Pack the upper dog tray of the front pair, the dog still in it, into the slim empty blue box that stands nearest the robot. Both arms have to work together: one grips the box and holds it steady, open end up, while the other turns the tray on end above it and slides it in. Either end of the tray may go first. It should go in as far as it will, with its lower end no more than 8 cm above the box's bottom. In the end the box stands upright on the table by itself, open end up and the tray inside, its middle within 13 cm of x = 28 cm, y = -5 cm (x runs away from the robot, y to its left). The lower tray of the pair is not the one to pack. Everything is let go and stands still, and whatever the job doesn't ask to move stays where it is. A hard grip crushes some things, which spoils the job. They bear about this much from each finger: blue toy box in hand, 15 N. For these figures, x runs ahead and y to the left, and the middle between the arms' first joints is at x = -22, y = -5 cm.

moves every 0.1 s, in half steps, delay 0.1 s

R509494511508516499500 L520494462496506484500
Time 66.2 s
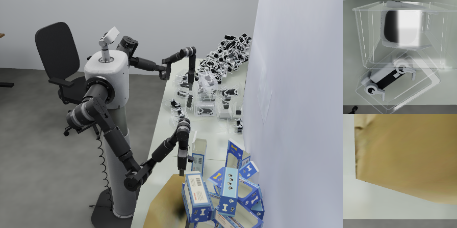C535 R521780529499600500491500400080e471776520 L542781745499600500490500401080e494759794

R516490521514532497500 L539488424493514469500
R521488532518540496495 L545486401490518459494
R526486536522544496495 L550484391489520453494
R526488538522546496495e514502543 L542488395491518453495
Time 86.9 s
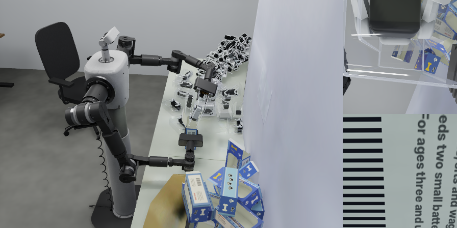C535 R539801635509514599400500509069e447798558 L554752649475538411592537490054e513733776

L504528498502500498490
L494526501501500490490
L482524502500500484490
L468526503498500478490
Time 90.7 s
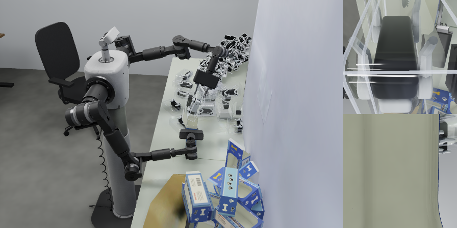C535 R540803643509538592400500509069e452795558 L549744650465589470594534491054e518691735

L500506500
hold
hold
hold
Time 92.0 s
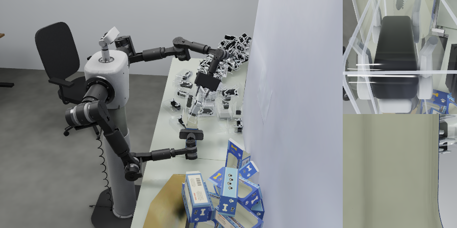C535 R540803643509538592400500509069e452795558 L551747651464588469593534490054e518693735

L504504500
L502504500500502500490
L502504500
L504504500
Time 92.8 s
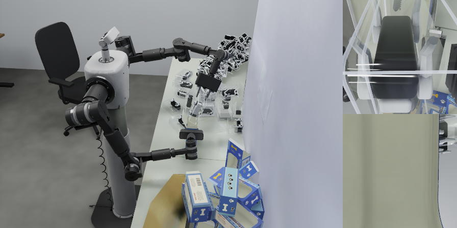C535 R540803643509538592400500509069e452795558 L552748651464588470593534489054e518694733

L500504500
L500504500
L500504500
L502504500
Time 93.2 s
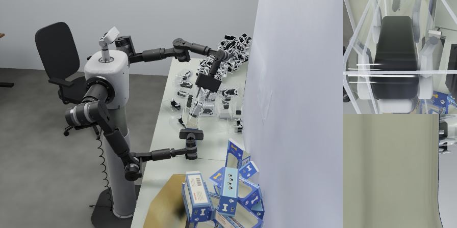C535 R540803643509538592400500509069e452795558 L552749651464588470593534490054e518695733

L502504500
L500506500
L500506500
L500506500
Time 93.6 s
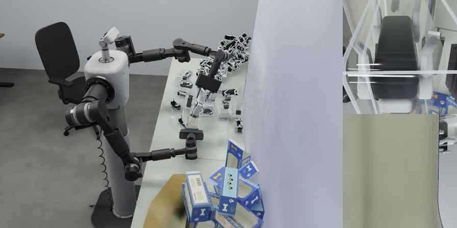C535 R540803643509538592400500509069e452795558 L553750651464588470593534490054e518695733

L502504500
L502504500
L502504500
L500506500
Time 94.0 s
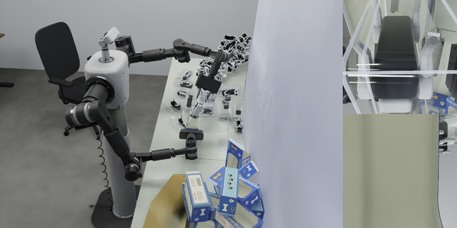C535 R540803643509538592400500509069e452795558 L553750651464588470593535489054e518696733

L500506500
L502504502
L502504500
L500504500
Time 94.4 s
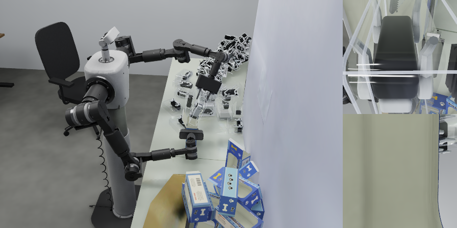C535 R540803643509538592400500509069e452795558 L553751651464588470593535489054e518696733

L500504500
L500506500
L500506500
L502506500
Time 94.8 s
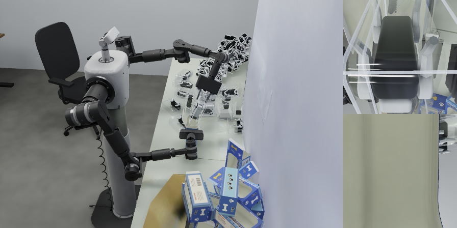C535 R540803643509538592400500509069e452795558 L553752650464588470593534490054e519697733

L502504500
L500504500
L500504500
L502504500
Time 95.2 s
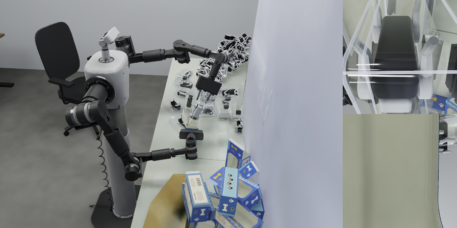C535 R540803643509538592400500509069e452795558 L553753650464588470593534490054e519697733

L502506500
L500506500
hold
L500504502
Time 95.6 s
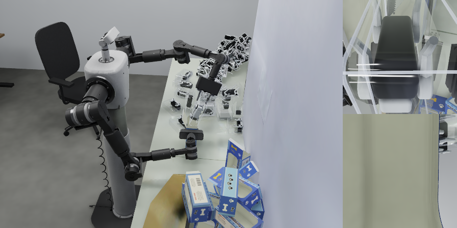C535 R540803643509538592400500509069e452795558 L553754650464588470593534490054e519698733

L500504500
L502504500
L502506500
L500506500
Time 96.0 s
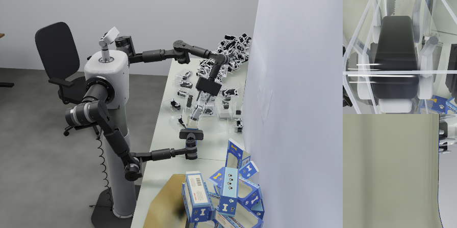C535 R540803643509538592400500509068e452795558 L553755650464588470593535489054e519698733

hold
L500504500
L500506500
L500506500
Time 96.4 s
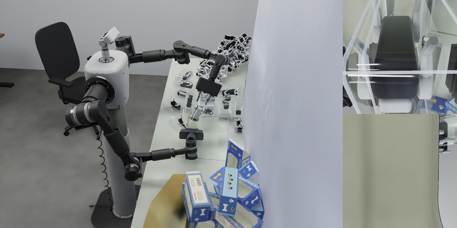C535 R540803643509538592400500509068e452795558 L553756650464588470593534490054e519699733

L502504500
L502504500
L500506500
L500504500
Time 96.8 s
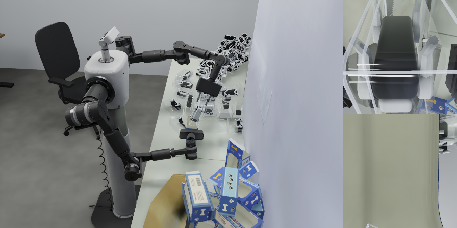C535 R540803643509538592400500509068e452795558 L554757650464588470593534490054e519699733

L500504502
L502504502
L502504500
L500506498
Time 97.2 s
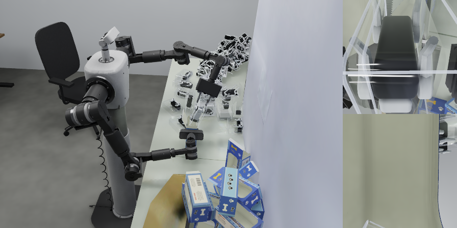C535 R540803643509538592400500509068e452795558 L554758650464588470593534489054e519700733

L500506500
L500506500
L500502500
L502502502
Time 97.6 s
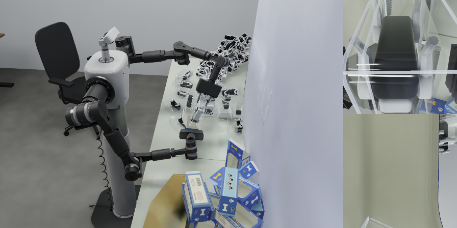C535 R540804643509538592400499510068e452795558 L554758650464588470593535490054e519700733

L502504500
L500506498
L502506500498500498490
L502504502
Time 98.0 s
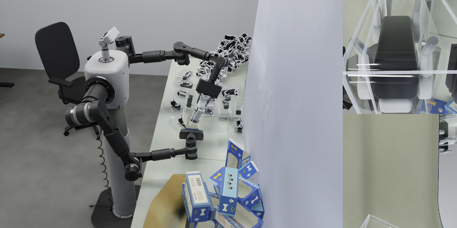C535 R540804643509538592401499510069e452795558 L554760650464588469593534490054e519701733

L500500500
L500500500
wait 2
L500500500
L496502500500500496490
L496502500
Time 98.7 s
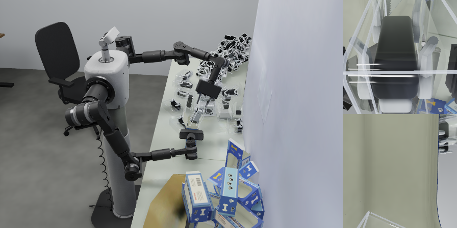C535 R540804643509538592400500510069e452795558 L553760650465588469594533489054e519700734

L496500502500500496490
L496502502
L494500503500500496490
L494500501
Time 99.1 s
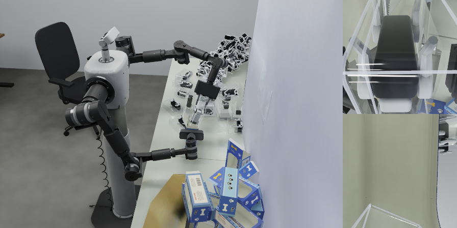C535 R540804643509538592400500510069e452795558 L552761650468589469595531489053e519700738

L494500503500500496490
L496500500
L496500502500500496490
hold
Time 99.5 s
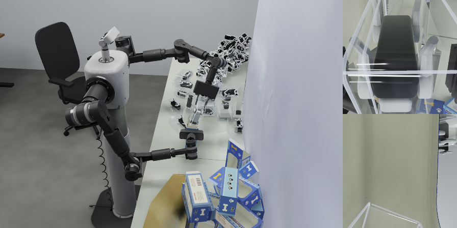C535 R540804643509538592400500510068e452795558 L551762650470590469595528489053e520698740

L496500502500500498490
L496502500500500496490
L496502500
L496502500500500498490
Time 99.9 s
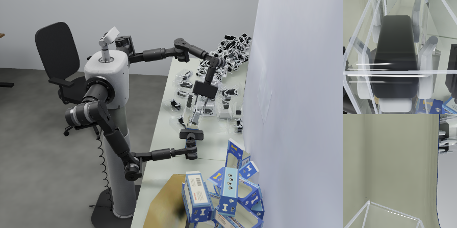C535 R540804643509538592400500510068e452795558 L550762651472591469596526489053e520698743

L496502500
L496502502500500496490
L496502502
L496502502500500496490
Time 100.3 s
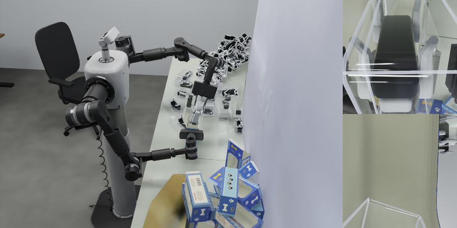C535 R540804643509538592400500510068e452795558 L550763651474591468597524489053e520697744

L496502500
L494502501
L496502500500500498490
L496502502500500496490
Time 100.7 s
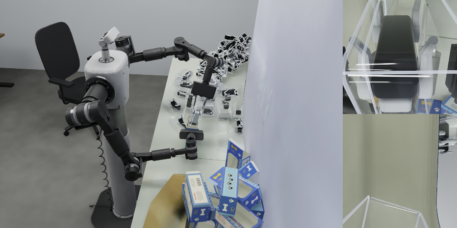C535 R540804643509538592400500510068e452795558 L549763651476592468597522489053e520697746

hold
L498500500
L496502500500500498490
L496504500
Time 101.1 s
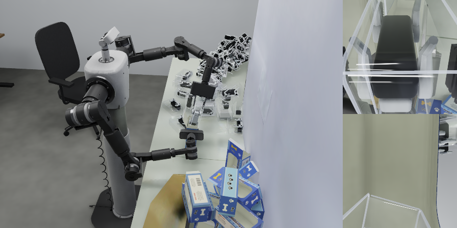C535 R540804643509538592400500510068e452795558 L548764651478592468597520489053e520696747

L496502500500500496490
L496502500
L496502502
L496504500500500498490
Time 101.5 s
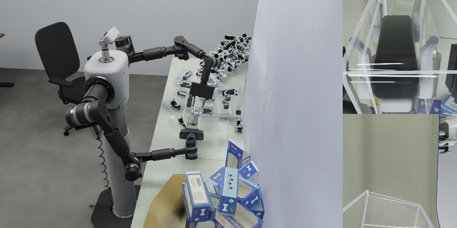C535 R540804643509538592400500510068e452795558 L548764651479592468598518489053e520696749

L496504500
L496502502500500498490
L496502500
L496502500500500496490
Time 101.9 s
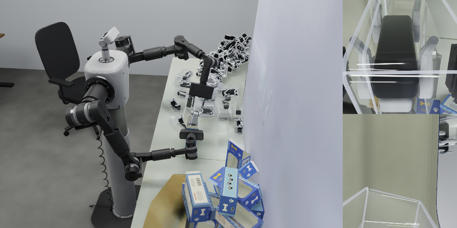C535 R540804643509538592400500510068e452795558 L547765651481593468598516489053e520696750

L496502500
L496502502
L496504500500500498490
L496504500
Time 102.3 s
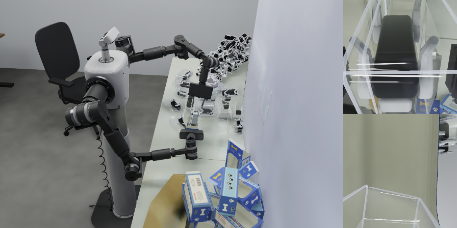C535 R540804643509538592400500510068e452795558 L547766651483593467598514489053e520695751

L496502500500500498490
L496502500
L496502500500500498490
L498502502
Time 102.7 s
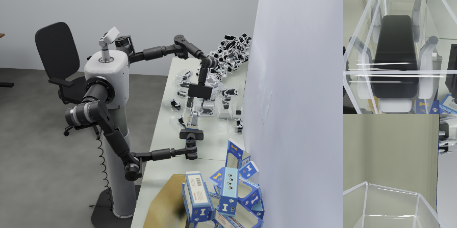C535 R540804643509538592400500510068e452795558 L546766651485593467599512489053e520695752

L498504502
L496504500500498498490
L496504500
L496504500500500498490
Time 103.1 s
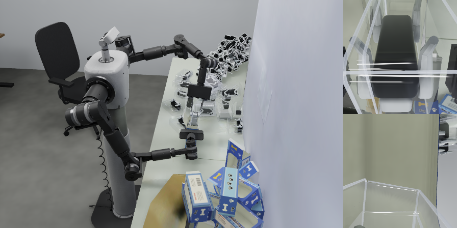C535 R540804643509538592400500510068e452795558 L546767651486593467599511489054e520695753

L498504500
L496504500
L496504500500500498490
L496504500
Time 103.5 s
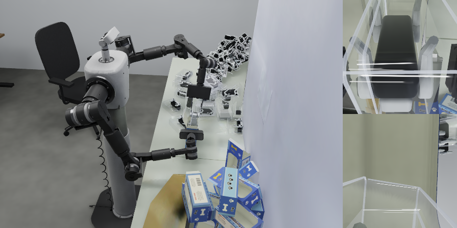C535 R540804643509538592400500510068e452795558 L545768651487593467599509489054e520695754

L496504502
L498504502500500498490
L498504500
L496504500
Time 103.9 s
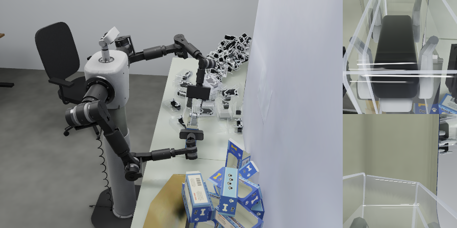C535 R540804643509538592400500510068e452795558 L545768651489594467599508488054e519695755

L496504500500498498490
L496504500
L496504502
L498504500500500498490
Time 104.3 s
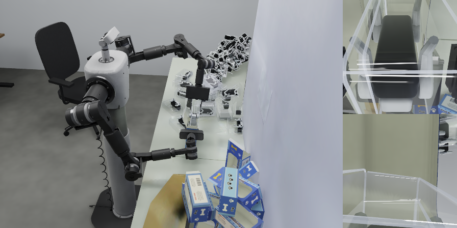C535 R540804643509538592400500510068e452795558 L544769651490594466599507489054e519695755

L498504500
L496504502
L496504502
hold
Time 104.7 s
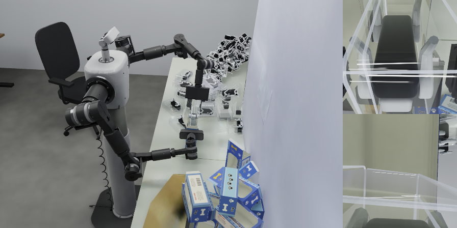C535 R540804643509538592400500510068e452795558 L544770651491594466599506489054e519695756

L498502500500500498490
L498504500
L498504500
L498506500
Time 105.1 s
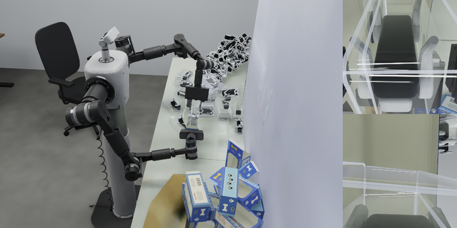C535 R540804643509538592400500510068e452795558 L544770651492594466599505489054e519695756

L496506500
L496504500500500498490
L498504500
L498504500
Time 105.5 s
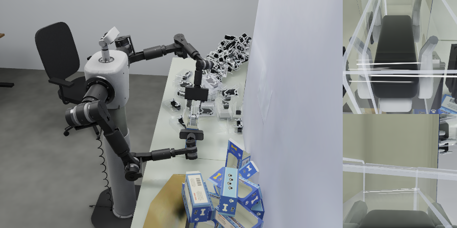C535 R540804643509538592400500510068e452795558 L543771651493594466599503488054e519695756

L498506500
L498506500
L498504502
L498504502500498498490
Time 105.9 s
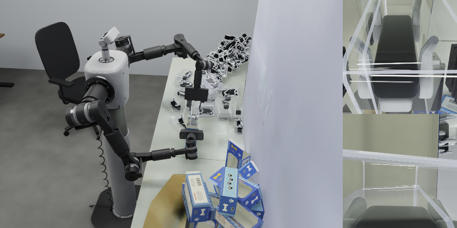C535 R540804643509538592400500510068e452795558 L543772651493594466599503489054e519695757

L498506500
L496504500
L498504500
L498506500
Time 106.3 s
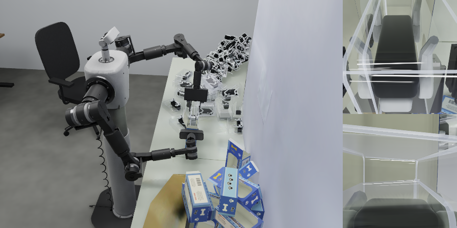C535 R540804643509538592400500510068e452795558 L543773651494594466599502489054e519695757

L498506500500500498490
L498504500
L498504502
L498506502
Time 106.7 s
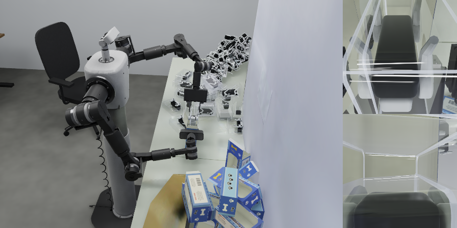C535 R540804643509538592400500510068e452795558 L543774651495594466599501489054e519696757

L498504500
L498504500
L498506500500500498490
L498506500
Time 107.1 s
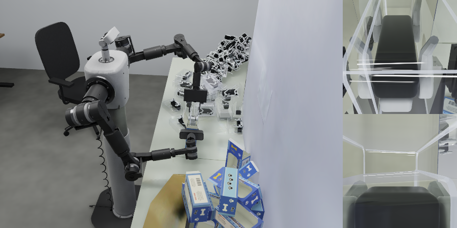C535 R540804643509538592400500510068e452795558 L542775651496594466599501489054e519696757

L498504500
L498504500
L498506502
L498506500
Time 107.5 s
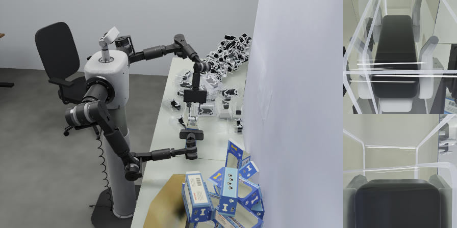C535 R540804643509538592400500510068e452795558 L542776651496594466599500489054e519696758

L500504500
L500506500
L498506500
L498504500
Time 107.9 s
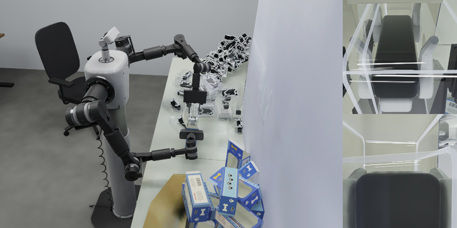C535 R540804643509538592400500510068e452795558 L542777652496594466599500489054e519697758

L500504500
L500506500
L498506500
L498506500
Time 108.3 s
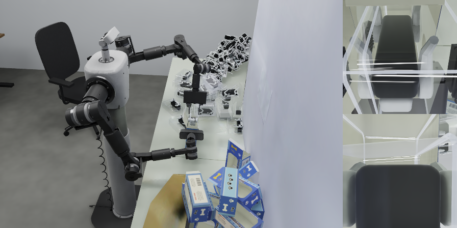C535 R540804643509538592400500510068e452795558 L542778652496594466599500489054e520697758

L500506500
L500504502e500492498
L498504502e500492498
L498506502
